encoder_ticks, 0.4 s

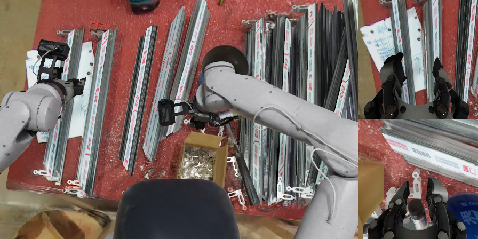R joints 24 -67 -32 -88 6 -35 52, 399 -47 25, -13 24 -96, 99 9 -11, 32. L joints 29 -23 -42 -116 16 34 -68, 479 284 136, 56 -8 -82, -14 -99 0, 53. Camera 169 -11 1094, 21 0 -98, 2 -100 0
2316,1285,1687,1042,2113,1654,2641,32,2379,1789,1568,723,2229,2431,1279,53

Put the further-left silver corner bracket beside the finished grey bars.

2305,1283,1685,1043,2103,1658,2631,33,2379,1789,1568,723,2229,2431,1279,54
